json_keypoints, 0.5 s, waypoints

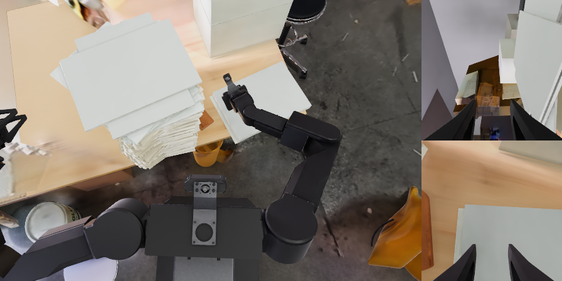R 547 -82 151, 63 21 -75, 48 -87 16, 31. L 256 481 565, 56 -83 0, 0 0 -100, 34. Camera 0 -14 1223, 30 1 -95, 3 -100 0
{"right": {"points": [471.7, -107.3, 240.8, 535.1, -59.5, 147.2, 559.5, -104.0, 155.2]}, "left": {"points": [189.5, 580.3, 565.1, 256.2, 480.6, 537.8, 256.2, 480.5, 592.2]}}

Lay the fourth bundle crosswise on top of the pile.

{"right": {"points": [494.9, -69.2, 180.6, 557.6, -20.6, 86.9, 581.5, -66.1, 93.6]}, "left": {"points": [189.6, 580.1, 564.8, 256.2, 480.3, 537.1, 256.2, 480.2, 592.2]}}
